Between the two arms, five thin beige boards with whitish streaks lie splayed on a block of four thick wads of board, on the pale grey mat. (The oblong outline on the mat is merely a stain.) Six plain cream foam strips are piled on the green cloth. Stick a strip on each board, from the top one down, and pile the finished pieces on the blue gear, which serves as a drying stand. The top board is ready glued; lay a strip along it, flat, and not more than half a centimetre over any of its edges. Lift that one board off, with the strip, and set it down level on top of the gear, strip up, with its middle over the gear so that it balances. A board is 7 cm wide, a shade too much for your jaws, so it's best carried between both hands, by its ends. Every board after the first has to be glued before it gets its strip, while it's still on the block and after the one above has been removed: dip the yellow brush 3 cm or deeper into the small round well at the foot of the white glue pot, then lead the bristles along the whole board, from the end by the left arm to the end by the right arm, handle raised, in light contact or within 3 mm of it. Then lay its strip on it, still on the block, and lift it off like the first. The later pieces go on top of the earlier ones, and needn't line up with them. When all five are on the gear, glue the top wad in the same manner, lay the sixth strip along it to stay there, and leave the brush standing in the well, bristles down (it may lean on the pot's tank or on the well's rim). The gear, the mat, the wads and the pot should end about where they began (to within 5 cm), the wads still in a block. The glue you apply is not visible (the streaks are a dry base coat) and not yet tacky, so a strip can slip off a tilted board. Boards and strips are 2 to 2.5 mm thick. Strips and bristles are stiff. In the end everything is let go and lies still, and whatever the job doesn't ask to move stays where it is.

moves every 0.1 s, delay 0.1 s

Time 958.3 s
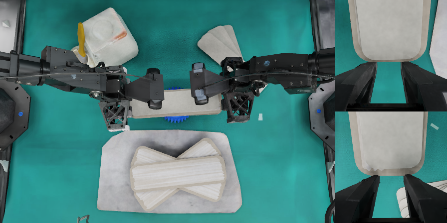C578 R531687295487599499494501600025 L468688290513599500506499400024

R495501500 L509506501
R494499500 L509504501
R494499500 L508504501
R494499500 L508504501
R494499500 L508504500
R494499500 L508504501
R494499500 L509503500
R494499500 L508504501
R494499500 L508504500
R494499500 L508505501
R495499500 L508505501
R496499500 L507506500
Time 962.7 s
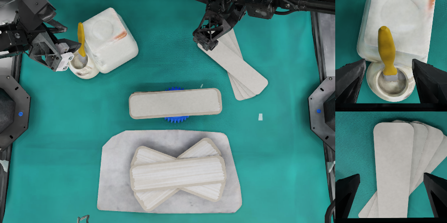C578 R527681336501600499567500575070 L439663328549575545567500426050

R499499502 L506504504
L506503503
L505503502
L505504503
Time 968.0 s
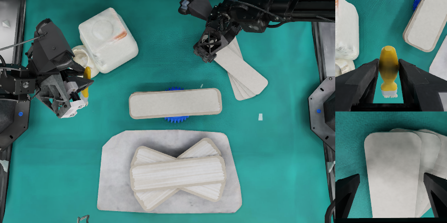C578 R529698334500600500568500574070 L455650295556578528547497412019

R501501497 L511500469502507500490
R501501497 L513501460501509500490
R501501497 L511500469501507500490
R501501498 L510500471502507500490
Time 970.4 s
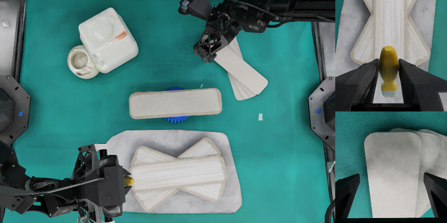C578 R529698334500600500567500574070 L476656244560580508512501401019

R501501497 L507497502
R501501498 L507497502
R501501497 L508497502
R501501497 L507497502
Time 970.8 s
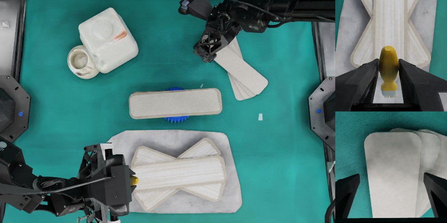C578 R529698334500600500567500574070 L479656244560580508512501401019

R501501497 L504496501
R501501498 L503495501
R501501498 L502495501
R501501498 L502495501
R501501497 L501495502
R501501497 L501495501
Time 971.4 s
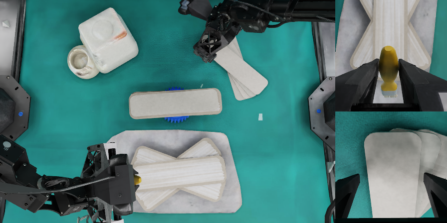C578 R529698334500600500567500574070 L480657244560580508512501401019

R501501497 L501496501
R501501497 L500496501
R501501497 L500496500
R501501497 L500496500
R501501497 L500498500
R501501497
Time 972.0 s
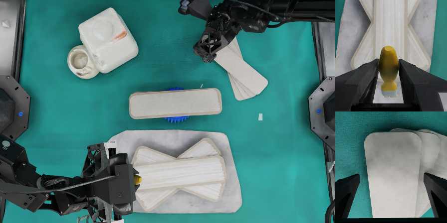C578 R529698334500600500567500574070 L480656244561579508512501401019

R501501497
R501501497
R501501497
R501501497
R501501497 L504501500
R501501497 L507502500
R501500498 L513505499
R501500497 L517510500500501501490
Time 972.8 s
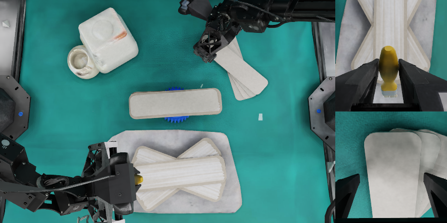C578 R529698334500600500567500574070 L482655244562578508512500401019

R501500498500499500475 L515513500
R501500498500499500475 L512514500
R501500498499500500486 L507512499
R501500498499500500491 L504509499
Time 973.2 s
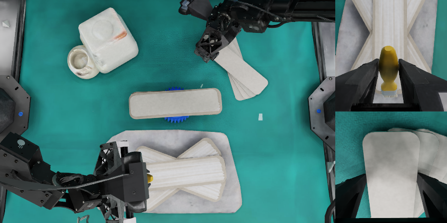C578 R529698335501600500567499574055 L486658245561579507511500401019

R500500497499500500492 L502505499
R500500498499500500492 L502505499
R500494497 L502505499
R500490497 L501505500
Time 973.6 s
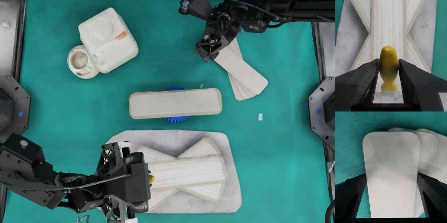C578 R529698334501600499567499574055 L486658244561579507511500401019

R501486498 L501504500
R499482500 L501502500
R497481502
R496481504502500503490
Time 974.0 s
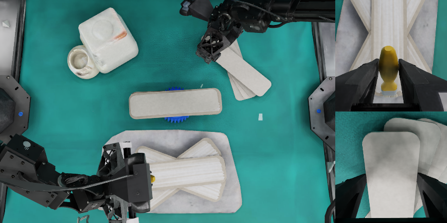C578 R531696333504600497567499574055 L486659244561579507511500401019

R495481505502500503490
R494480505502500503490
R494483504502500503490
R493483505502500503490
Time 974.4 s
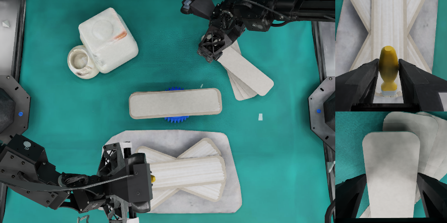C578 R531694332504600497567499574054 L486659244561579507511500401019

R493484505502500503490
R493485506502500503490
R492486506502500504490
R493487506502500504490
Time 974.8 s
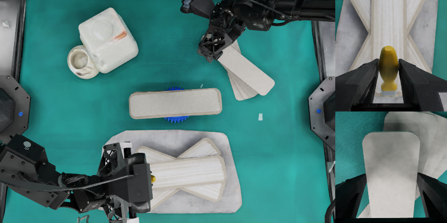C578 R531693332505600497567499574054 L486659244561579507511500401019

R493487506502500504490
R493488506502500504490
R495491505502500503490
R497495504
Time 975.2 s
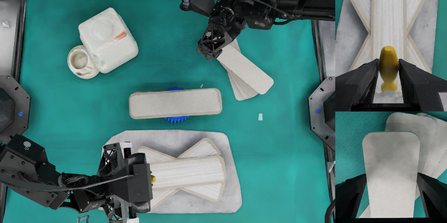C578 R530691333502600498567500574054 L486659244561579507511500401019

R498497503
R499498502
hold
hold
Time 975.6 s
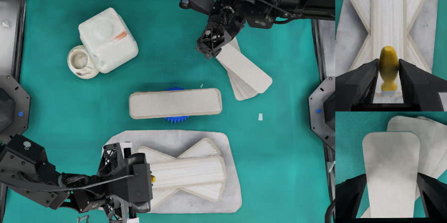C578 R529690333501600499567500574054 L486659244561579507511500401019

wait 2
R501501500500500500508 L506500501501500500508
L511501501
L522500503500500498500
L529500504500500497500
L533500505500500496500
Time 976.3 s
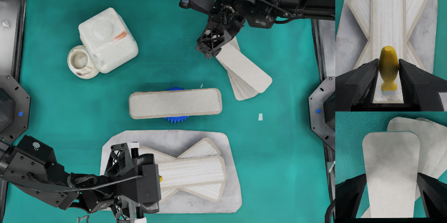C578 R529690334501600499567500574055 L493660245562578507511501401020

L533499504501500496500
L534498504501500495500
L534497503501500495500
L534497504500500495500
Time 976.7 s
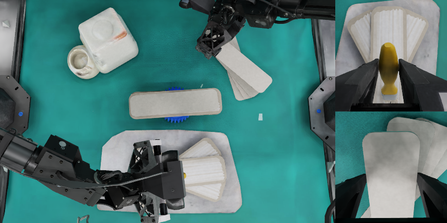C578 R529690334501600499567500574055 L505660246565575508511501401020

L534498504500501496500
L534497504501501496500
L534496504500500496500
L534496503500500495500
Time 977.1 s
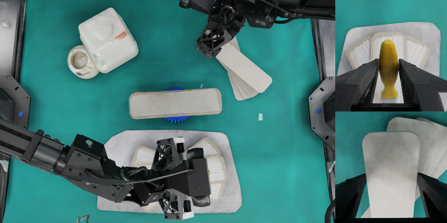C578 R529690334501600499567500574055 L516660248568572508511501401020

L534496503500500495500
L534495503500500495500
L534494503500500495500
L534493503500500495500
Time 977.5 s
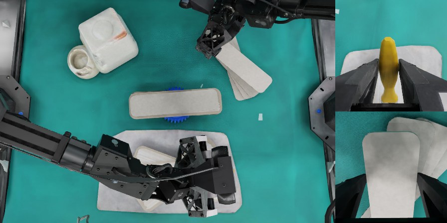C578 R529690334501600499567500574055 L528661249572569509511501401020

L534493504500500495500
L534492504500500495500
L534491504500500495500
L534491504499500495500
